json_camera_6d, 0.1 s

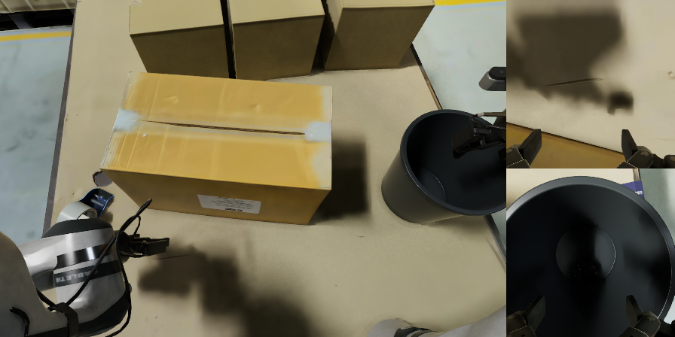R 470 -26 658, 5 39 92, 100 4 -7, 89. L -254 181 800, 36 7 93, -93 -4 36, 89. Camera 864, 0 -41 -91
{"right": {"position": [0.470, -0.026, 0.658], "rotation": [0.066, -0.922, 0.382, 0.997, 0.042, -0.070], "gripper": 0.089}, "left": {"position": [-0.254, 0.181, 0.800], "rotation": [-0.058, 0.997, -0.050, -0.931, -0.036, 0.363], "gripper": 0.089}}

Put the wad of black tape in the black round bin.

{"right": {"position": [0.468, -0.035, 0.642], "rotation": [0.048, -0.927, 0.372, 0.999, 0.040, -0.029], "gripper": 0.089}, "left": {"position": [-0.255, 0.181, 0.799], "rotation": [-0.057, 0.997, -0.046, -0.930, -0.036, 0.365], "gripper": 0.089}}
